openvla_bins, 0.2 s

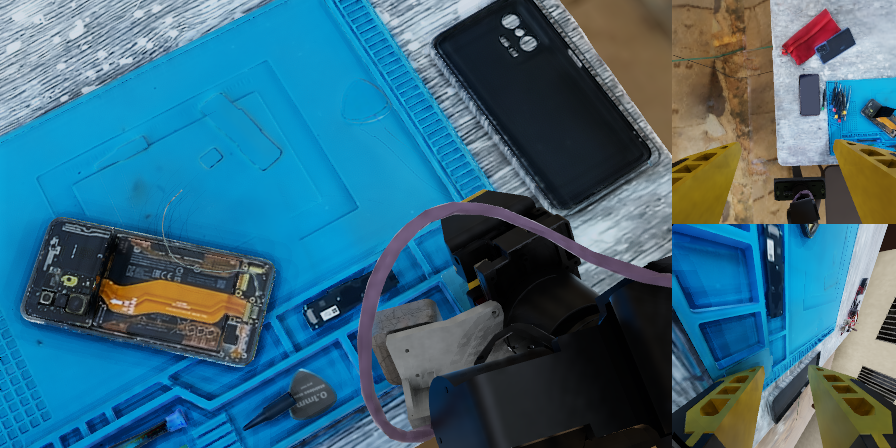R 92 20 653, -35 -38 86, -35 -80 -49, 45. L -467 131 336, -22 -10 97, 88 -46 15, 94. Camera 667, 0 -32 -95

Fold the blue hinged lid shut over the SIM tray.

128 128 128 128 128 128 121 128 128 128 128 128 128 255
